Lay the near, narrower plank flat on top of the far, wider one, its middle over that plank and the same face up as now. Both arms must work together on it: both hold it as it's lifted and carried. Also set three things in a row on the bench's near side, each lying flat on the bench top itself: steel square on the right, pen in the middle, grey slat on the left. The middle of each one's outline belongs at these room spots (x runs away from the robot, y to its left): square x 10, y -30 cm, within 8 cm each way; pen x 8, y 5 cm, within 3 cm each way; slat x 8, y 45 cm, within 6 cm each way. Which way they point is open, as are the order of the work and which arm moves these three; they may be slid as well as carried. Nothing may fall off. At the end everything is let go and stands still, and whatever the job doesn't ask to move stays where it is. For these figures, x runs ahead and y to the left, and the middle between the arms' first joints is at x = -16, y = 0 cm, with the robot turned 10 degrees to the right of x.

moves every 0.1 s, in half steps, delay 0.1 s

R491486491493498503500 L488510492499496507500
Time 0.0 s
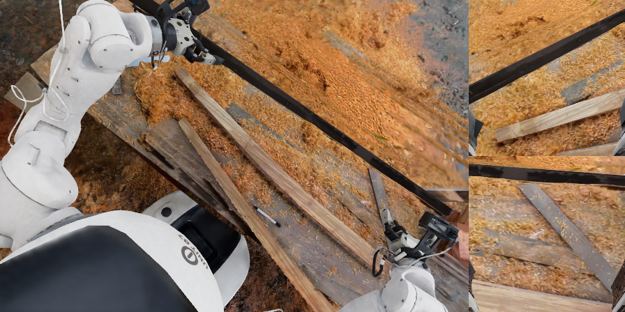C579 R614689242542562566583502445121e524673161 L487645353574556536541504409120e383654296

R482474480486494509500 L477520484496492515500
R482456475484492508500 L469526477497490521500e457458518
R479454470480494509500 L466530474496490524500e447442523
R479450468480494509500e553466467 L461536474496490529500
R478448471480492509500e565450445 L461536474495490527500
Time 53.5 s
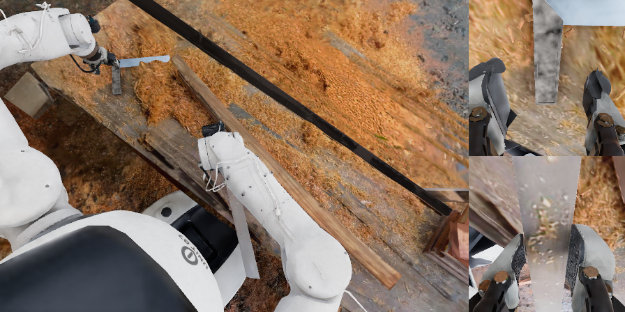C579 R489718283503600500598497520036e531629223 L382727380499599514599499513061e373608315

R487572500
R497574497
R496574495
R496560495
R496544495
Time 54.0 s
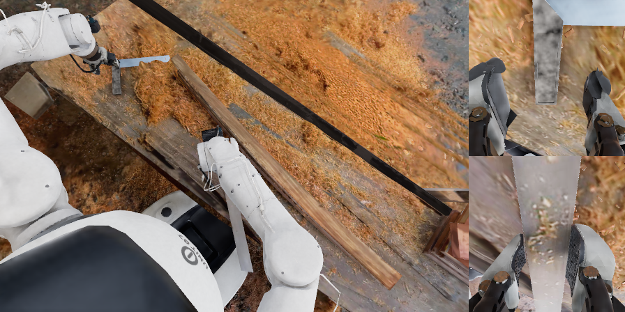C579 R487735284503600500598497519036e523638224 L382727380499599514599499513061e373608315

R497528497
R497520497e490524492
R497510499500500500519e493520490
R494504496499502503519
R497500497500500500517
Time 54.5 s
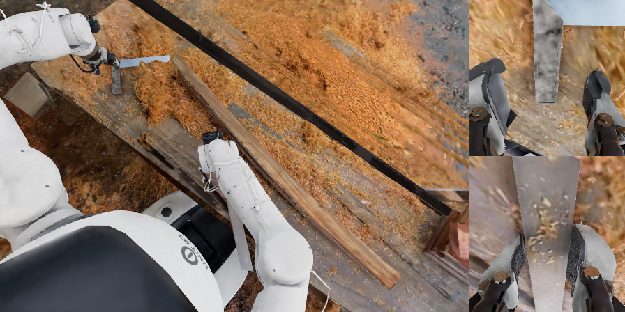C579 R487740284504600500598496519043e520642223 L382727380499599514599499513061e373608315

hold
R497474499
R500448500
R499434503
R501432502e530476497
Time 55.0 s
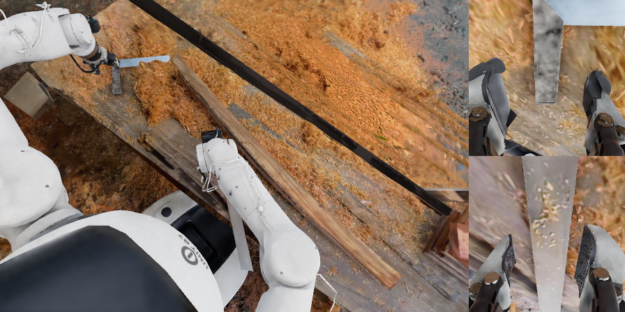C579 R487734283504600499598496519053e522640223 L382727380499599514599499513061e373608315

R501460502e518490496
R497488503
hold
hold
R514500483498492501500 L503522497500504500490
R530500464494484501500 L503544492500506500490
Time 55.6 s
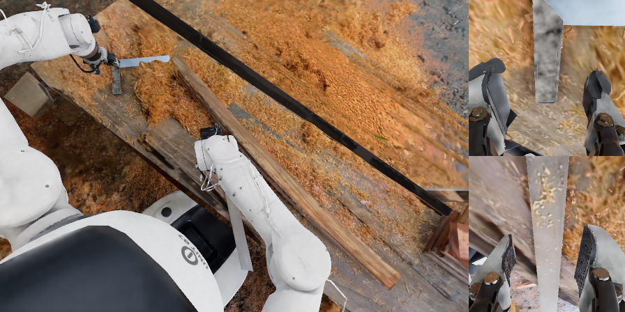C579 R487727283504600500598497521054e527637222 L382727381500599514599499512060e374608315

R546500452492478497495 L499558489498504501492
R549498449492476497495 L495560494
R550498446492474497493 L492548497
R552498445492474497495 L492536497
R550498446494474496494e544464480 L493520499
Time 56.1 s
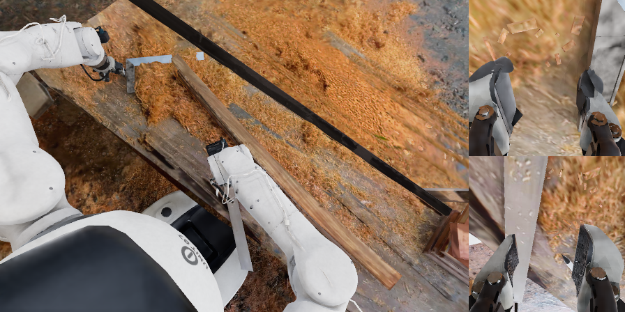C579 R498726271505600494591498540047e537634217 L383740379501599514599498510050e380615318

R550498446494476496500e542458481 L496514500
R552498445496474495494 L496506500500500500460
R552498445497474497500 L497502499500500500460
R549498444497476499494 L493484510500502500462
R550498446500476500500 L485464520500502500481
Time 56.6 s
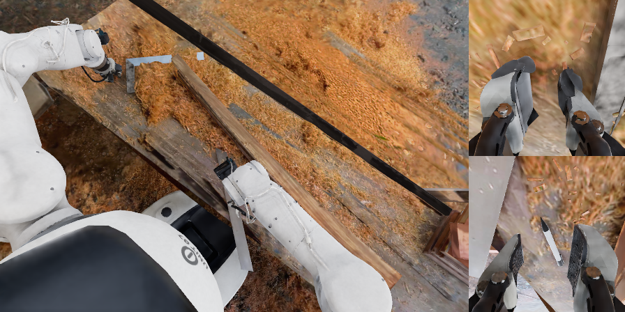C579 R510725258509599492580498560039e547626210 L382742380500599514600499510011e381617318

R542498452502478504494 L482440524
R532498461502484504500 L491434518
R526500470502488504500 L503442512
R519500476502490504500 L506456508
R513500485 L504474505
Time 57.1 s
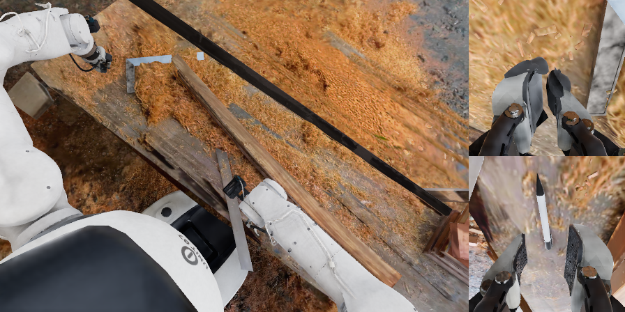C579 R518725249508600495569498572033e556621200 L379729383499599514600499509000e376610317

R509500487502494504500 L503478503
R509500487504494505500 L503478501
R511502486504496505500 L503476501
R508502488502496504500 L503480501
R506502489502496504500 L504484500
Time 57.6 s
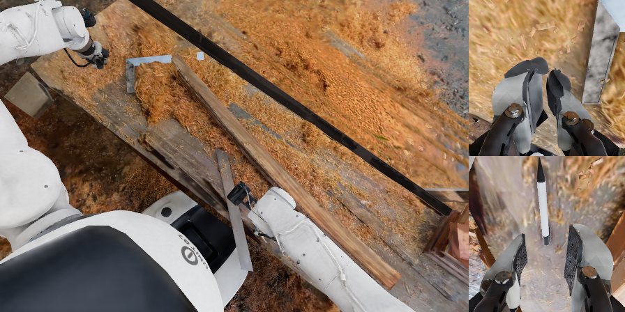C579 R521725246505600498566498575033e559620195 L379723383500599514600499509000e373607315

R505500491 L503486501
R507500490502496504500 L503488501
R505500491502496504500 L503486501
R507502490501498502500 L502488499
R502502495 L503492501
